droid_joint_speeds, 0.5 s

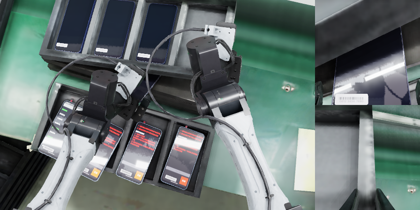R joints 13 95 91 -44 31 14, 446 -214 263, 68 -36 -64, -31 -93 21, 19. L joints -23 98 71 -20 12 12, 414 14 147, 54 -45 -71, -65 -76 0, 98. Camera 115 -22 1134, 24 -3 -97, -11 -99 0

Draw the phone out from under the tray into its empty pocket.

[0.00, 0.00, 0.00, 0.00, 0.00, 0.00, 1.00, 0.00, 0.00, 0.00, 0.00, 0.02, 0.02, 0.42]
